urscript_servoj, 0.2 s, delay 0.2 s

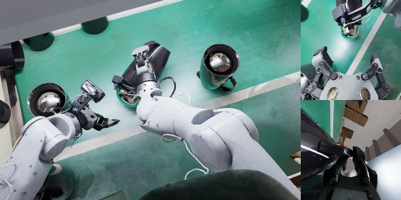R joints 9 -112 -81 -57 -35 36 50, 663 -21 208, 100 -2 -10, 10 39 92, 10. L joints 56 -47 -54 -99 39 -20 -46, 487 136 167, 46 -58 -67, -78 -62 0, 121. Camera 183 36 1018, 34 -6 -94, -18 -98 0
servoj([0.1590, -1.9613, -1.4149, -0.9975, -0.6174, 0.6272, 0.8806]) # right
rq_move(234) # right
servoj([0.9817, -0.8149, -0.9463, -1.7307, 0.6809, -0.3456, -0.7950]) # left
rq_move(0) # left

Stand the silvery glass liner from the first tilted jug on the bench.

servoj([0.1033, -1.7814, -1.3754, -0.8500, -0.6650, 0.5670, 0.6983]) # right
rq_move(255) # right
servoj([0.9285, -0.9388, -0.8814, -1.5821, 0.7730, -0.3593, -0.7470]) # left
